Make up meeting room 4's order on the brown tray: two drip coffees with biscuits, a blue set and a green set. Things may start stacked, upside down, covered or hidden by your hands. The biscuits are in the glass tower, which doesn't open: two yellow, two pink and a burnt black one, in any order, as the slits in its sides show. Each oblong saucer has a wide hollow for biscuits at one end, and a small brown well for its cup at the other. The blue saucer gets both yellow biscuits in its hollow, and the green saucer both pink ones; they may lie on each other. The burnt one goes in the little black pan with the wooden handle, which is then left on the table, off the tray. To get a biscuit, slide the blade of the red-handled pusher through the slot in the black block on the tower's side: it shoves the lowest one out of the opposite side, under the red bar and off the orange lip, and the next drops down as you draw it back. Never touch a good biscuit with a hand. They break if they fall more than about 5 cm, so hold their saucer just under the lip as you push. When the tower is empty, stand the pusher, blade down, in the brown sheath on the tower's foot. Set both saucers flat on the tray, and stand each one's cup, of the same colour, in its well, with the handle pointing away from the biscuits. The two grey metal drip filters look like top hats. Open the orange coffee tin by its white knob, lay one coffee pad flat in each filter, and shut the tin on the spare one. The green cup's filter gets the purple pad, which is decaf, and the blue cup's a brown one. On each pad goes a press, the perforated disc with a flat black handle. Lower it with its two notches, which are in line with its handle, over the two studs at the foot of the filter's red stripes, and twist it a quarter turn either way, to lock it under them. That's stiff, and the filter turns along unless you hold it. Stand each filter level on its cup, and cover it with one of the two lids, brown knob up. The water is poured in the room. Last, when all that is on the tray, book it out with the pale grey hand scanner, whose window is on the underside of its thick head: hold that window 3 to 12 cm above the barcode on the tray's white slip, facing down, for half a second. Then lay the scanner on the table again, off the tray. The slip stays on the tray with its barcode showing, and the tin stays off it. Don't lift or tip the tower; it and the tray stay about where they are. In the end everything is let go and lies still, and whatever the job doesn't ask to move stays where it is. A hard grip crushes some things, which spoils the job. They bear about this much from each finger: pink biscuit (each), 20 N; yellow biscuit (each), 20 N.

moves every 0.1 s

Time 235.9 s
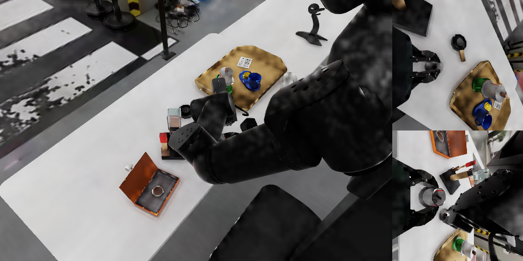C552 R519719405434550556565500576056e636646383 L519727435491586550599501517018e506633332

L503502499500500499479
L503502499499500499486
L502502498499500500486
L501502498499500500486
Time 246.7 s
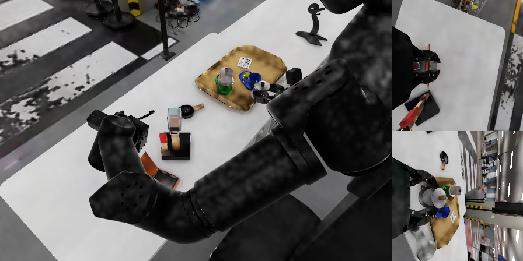C552 R566703461449540576583499556056e669630407 L441706371476596512545500589024e485614294

R503499502 L502502499
L502502499
L502502499
L502502499
L502502499
L502502499
L502502499
L502502499
L502502499
L502502499
L502502499
L502502499
L502502499
L502502499
L502502499
L502502499
L502502499
L502502499
L502502499
R500500505 L504499497
R500501510 L507497496
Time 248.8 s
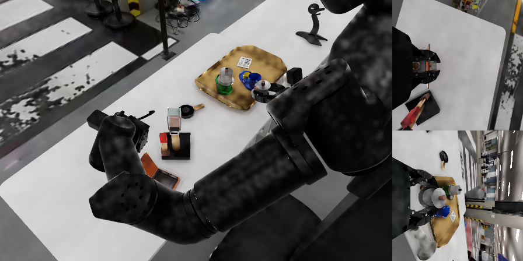C552 R566703462449540576583499556056e669630407 L441706371477596512545500590024e485614293

R501502522 L514493493499501500500
R501503532 L520490490
R502502540 L524491488
R502502542 L526494487
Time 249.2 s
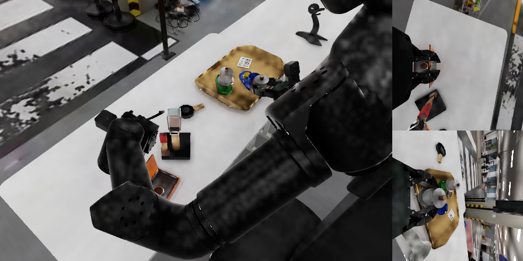C552 R567704474449541576583500556056e667630411 L449703367476597511545500589024e486612286

R502502544 L527497486
R501503544 L527500486
R501503543 L527504486
R501503542 L526507486
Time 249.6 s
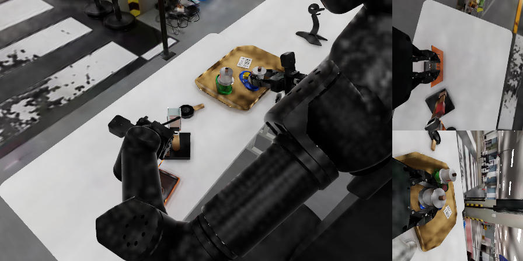C552 R567706490449541576583499556056e664631417 L459703361477597512545500589024e489612278

R502504534 L525510487
R502506527 L524513487
R501509515 L522516488
R500509508 L521519489
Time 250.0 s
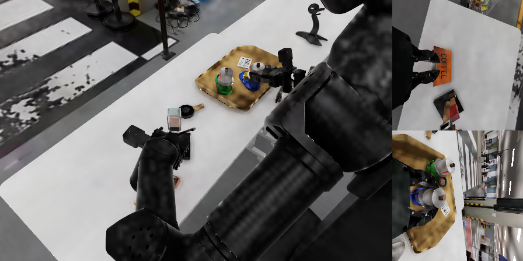C552 R567709498449540576583499556056e661632420 L469709357477597511545500589024e492612273

R499507502 L517520491
R500505501 L515521492
R500503501500500500524 L511521493
R500503500500500500524 L510521494
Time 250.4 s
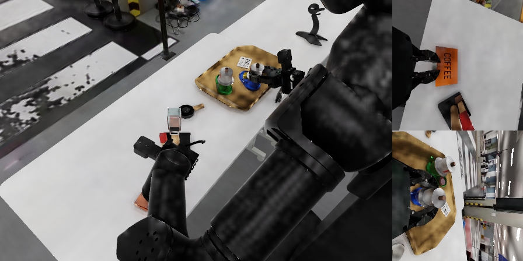C552 R567710499449539576583499556062e660633419 L474717354477597512546500589024e495615272

R500503499499500500522 L507519496e508511501
R500503499499500500511 L505517497e508511502
R501502500 L503512498
R501502500 L501508499
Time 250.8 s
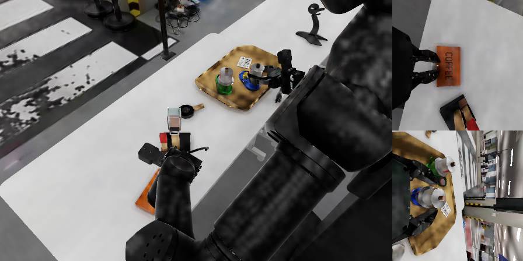C552 R567710499449540576583499556079e660633419 L476723353477597511546500589024e497618273

L500504500500500500515
L500502499500500500515
L499500500500500500512
L498499500500500500505
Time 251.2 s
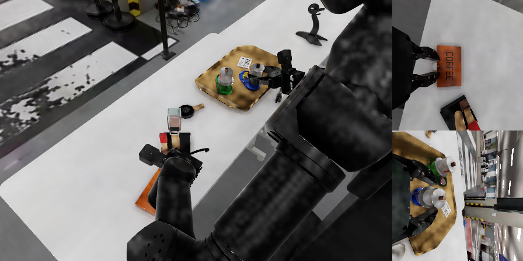C552 R567711499449540576583500556079e660633419 L477724352477597511546500589037e497619273

L497499500
L497498501
L497498501
L498499501
L498499501
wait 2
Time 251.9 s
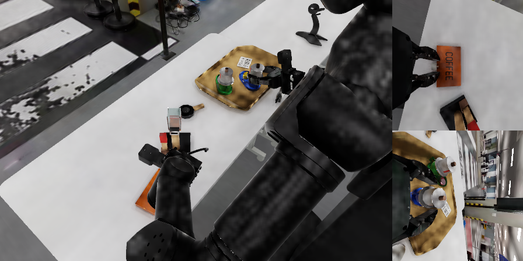C552 R567711499449540576583500556079e660633419 L476724353477597511546500589038e497618273

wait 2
R500496500 L500498500
R500492500 L500497500
R500482500 L500493500
R501475500 L501490501
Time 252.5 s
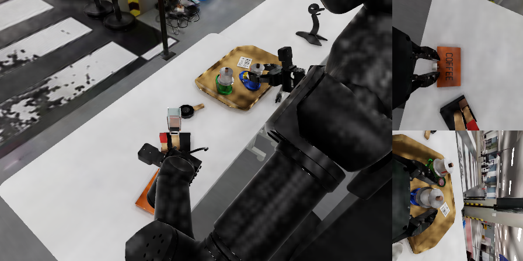C552 R567706499449540576583499556079e662630421 L476722352477597511546501589038e497617272

R501469499498498497495 L500484501
R502469498495497495495 L501479501
R501471498490493490481 L500468501
R502477496485489485483 L500461502
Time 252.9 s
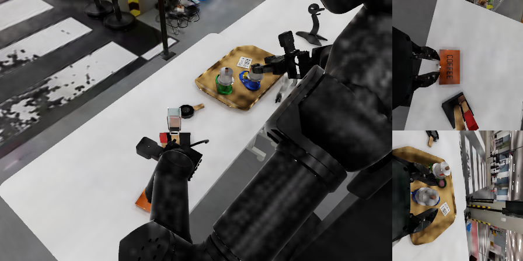C552 R569697498450556566579498561069e669616432 L477712352478597510545501589038e495613270

R502479497481485480471 L499458504
R503485496478483477478 L500459503
R501486500482485480478e478457543 L500469503
R501486505486488484487e476482528 L499479502
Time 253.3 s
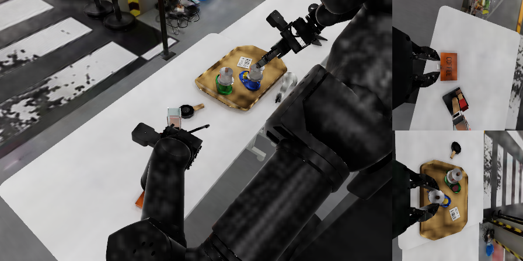C552 R571694494462586534563498577041e665596452 L476699352477597511545501589038e493607267

R500491504490493490493 L501490502
R497492506495496494500 L500496501
R497497502498498498500
R496499501
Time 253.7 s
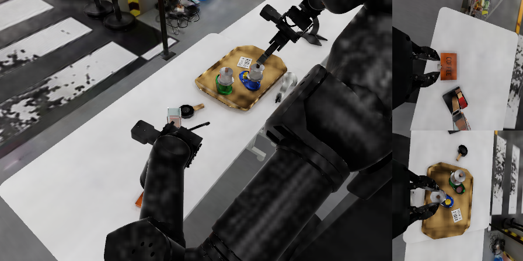C552 R571692495467591526559498581037e660596455 L476697352477597511546501589038e493606266

hold
hold
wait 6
R498504501
R496508503
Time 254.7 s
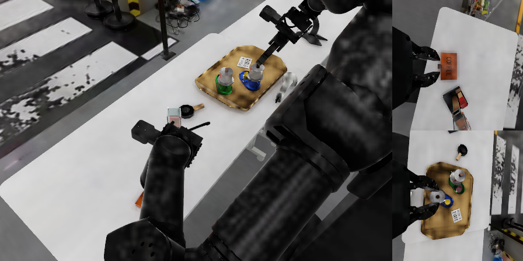C552 R571693496467591526559498581037e660597455 L476697353477597511546500589038e493606266

R494514503499501500493
R494517504499501500493
R496514502499500500494
R498509501
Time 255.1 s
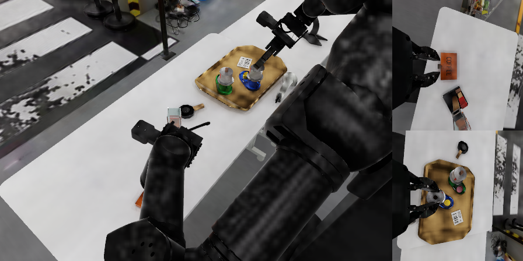C552 R569699496467591525559499581030e657603454 L476697353477597511546500589038e493606266

R499504501500500500469
R499502500500500500469
R500500501500500500478
R500500500500500500486
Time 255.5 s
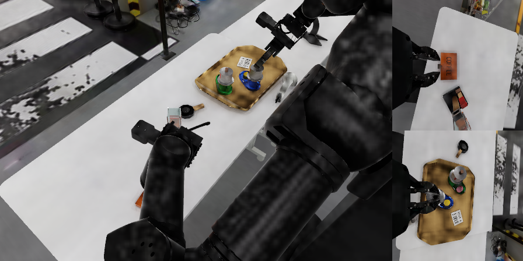C552 R569700497467591525559499581014e657604454 L476697353477597511546500589038e493606266

R500500500500500500486
R500500500500500500486
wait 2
R499499501
R498497501
R499497501
R499498501
R499500501
R499501501
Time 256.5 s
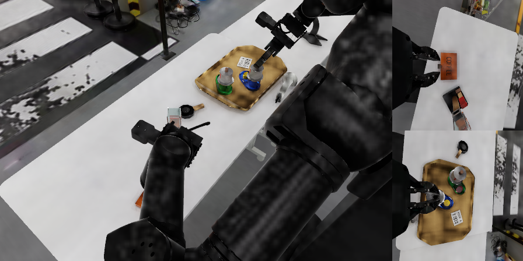C552 R568700497467591525559499581014e657604454 L476697353477597511546500589038e493606266

hold
hold
R500500501500500500519
R500500501500500500519
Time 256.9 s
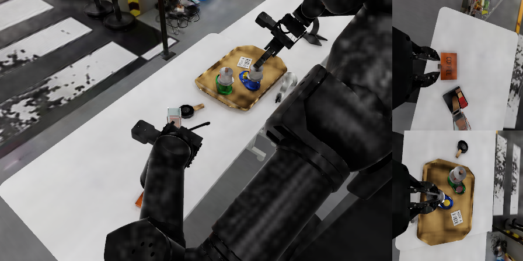C552 R568700497467591525559499581020e657605454 L476697353477597511546500589038e493606266

R500500501500500500517
R500500500500500500508
hold
hold
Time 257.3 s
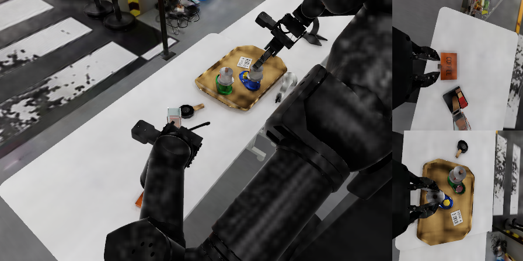C552 R568700497467591525559499581032e657605454 L476697353477597511546500589038e493606266

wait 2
R500498500
R500497500
R500494501
R501492501
R503492500501497499500
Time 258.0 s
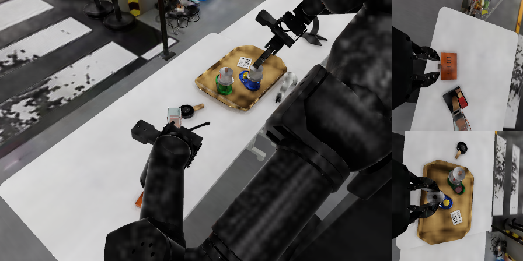C552 R568698497467591525559499581032e657603455 L476697353477597511546500589038e493606266

R505492499501494497500
R512496496501485492505
R515498494502478490505
R521501492503471486510
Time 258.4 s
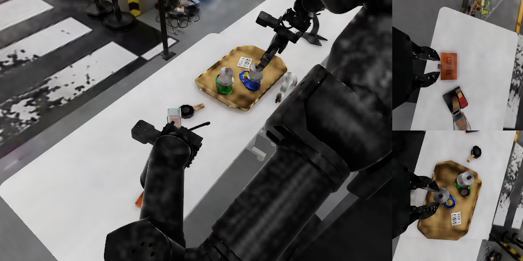C552 R574697495472594519536491593036e656598457 L476697353477597511546500589038e493606266

R526505489503466483508
R526506487503464482511
R527507486503464482508
R527508484502464482511
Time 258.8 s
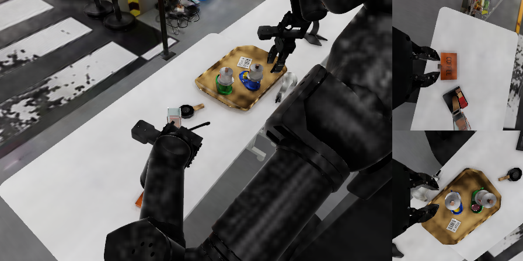C552 R585699491489598515482484597047e655593459 L476697353477597511546500589038e493606266

R528509483502464482508
R528509483502464482509
R530510483502464482506
R527510485501468484500
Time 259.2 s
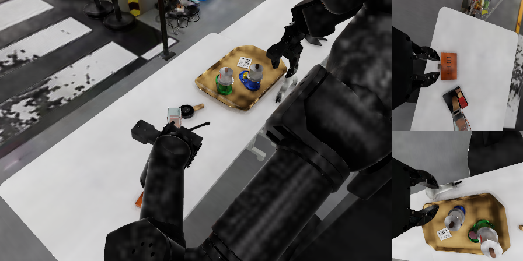C552 R596702487506598518433490573056e656591459 L476697353477597511546500589038e493606266

R525509486501473485500
R518505491501481490500
R512504493500488494500
R507501498500494497500
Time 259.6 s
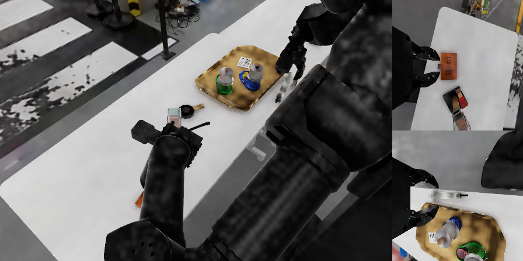C552 R602704484513597522416499554057e658590459 L476697353477597511546500589038e493606266

R504502497
R502501499
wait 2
R502506500499501499500
R503512500
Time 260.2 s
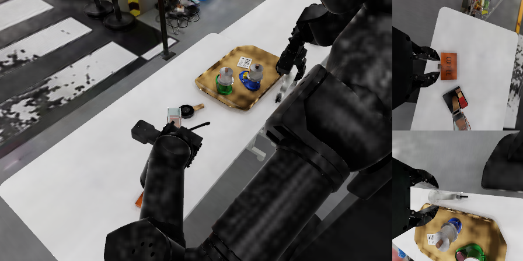C552 R602706484514597522416500554057e657592459 L476697353477597511546500589038e493606266

R503523499500502499500
R503531499
R503534498
R502533500
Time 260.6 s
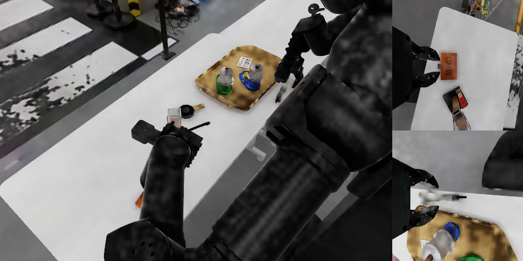C552 R603717484515596522417500555057e655599458 L476697353477597511546500589038e493606266

R501524499
R501516499
R500508500500500500460
R500504500499500500460
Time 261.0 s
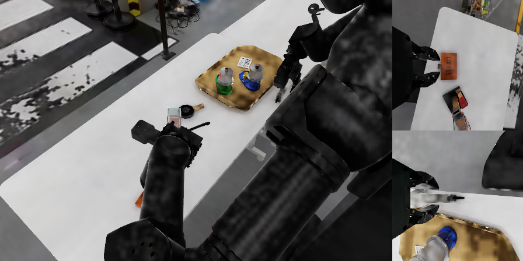C552 R604723483515596521417501556050e653603457 L476697353477597511546500589038e493606266

R500501500500500500460
R500500501500500500468
R499500500500500501470
R499500500500500501470
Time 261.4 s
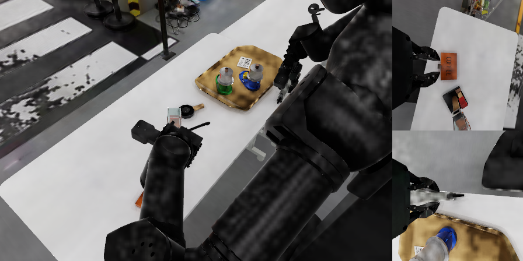C552 R604723483515597521417501556030e653603457 L476697353477597511546500589038e493606266

R499500500500500500470
hold
hold
R499498500
R499496500
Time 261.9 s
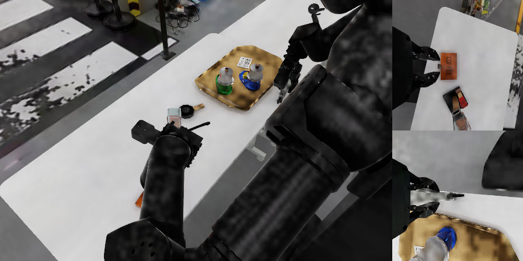C552 R604723483515597521417501555030e653603457 L476697353477597511546500589038e493606266

R500491500
R501487502
R501481506
R502478508
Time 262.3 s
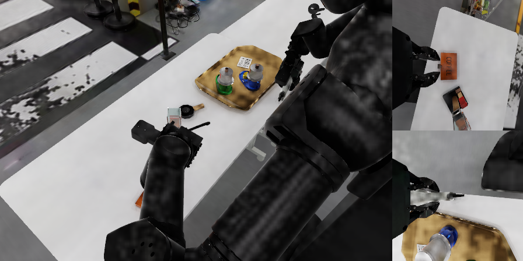C552 R604718483515597520417502555030e655599458 L476697353477597511546500589038e493606266

R503471519500499501490
R504466526500497501490
R501460541501497501490
R496459546500496501490
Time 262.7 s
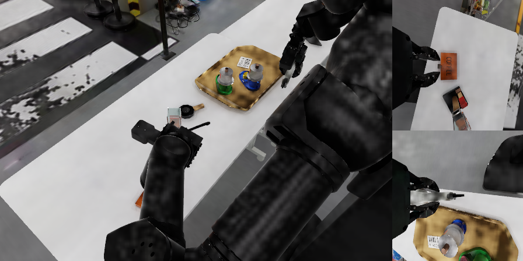C552 R605705493514597519414502551030e657589459 L476697353477597511546500589038e493606266

R486462554500496501490
R479466556500497501490
R467475553500497502490
R460480551500497503490
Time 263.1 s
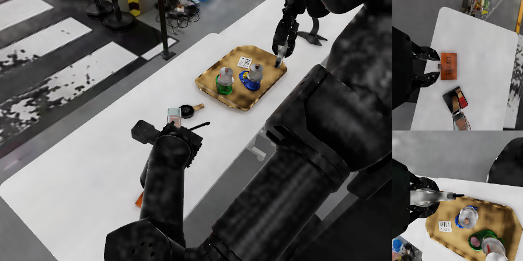C552 R596694513512598518411503546030e652591461 L476697353477597511546500589038e493606266

R452490544500497503490
R450496541500497502490
R446509527499496502490
R446516520499497502490
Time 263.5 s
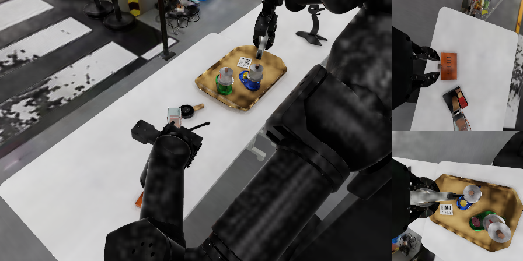C552 R576696526508598517408501540030e634603464 L476697353477597511546500589038e493606266

R454523507499497501490
R461524502499498501490
R476519499499498500490
R484512498
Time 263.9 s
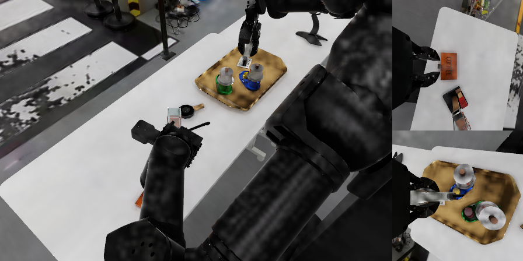C552 R562705525507599515407501537030e616609463 L476697353477597511546500589038e493606266

R494504500
R498501500
R500499502
R501499502
R500499502
R500499502
R500499502
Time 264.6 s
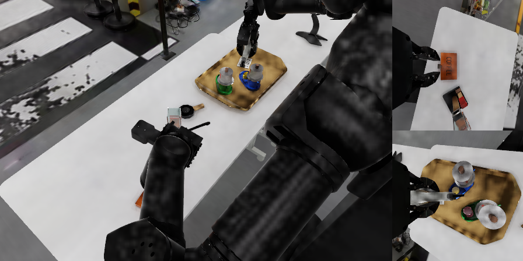C552 R561706525507599516407501537030e614609463 L476697353477597511546500589038e493606266

hold
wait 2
R498501497
R496502494
R496503491
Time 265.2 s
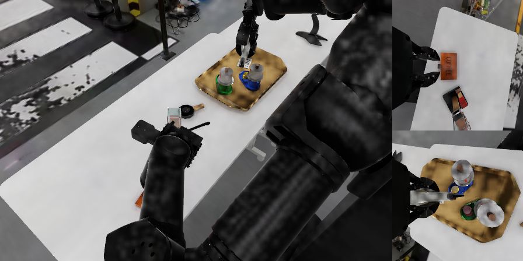C552 R559706524506598516407500537030e614609463 L476697353477597511546500589038e493606266

R498503491
R500502494
R502501498
R502501500
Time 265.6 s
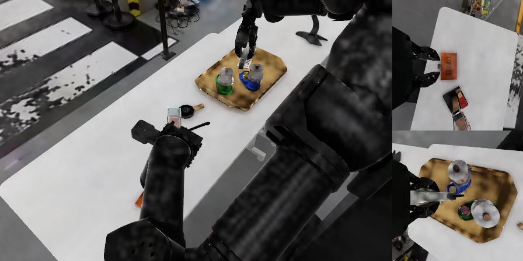C552 R559707523507598516407500536030e615610462 L476697353477597511546500589038e493606266

hold
hold
hold
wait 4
R499495495499501500490
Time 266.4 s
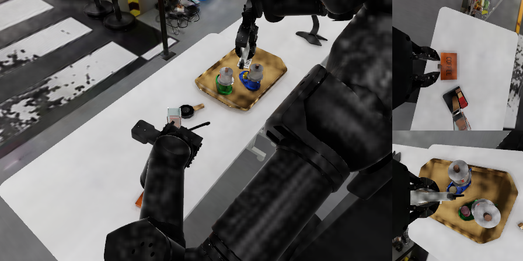C552 R559706522507599516407501537030e616610462 L476697353477597511546500589038e493606266

R498489491498502499490
R497478483496504498490
R496469475495506497490
R499463468494506498490
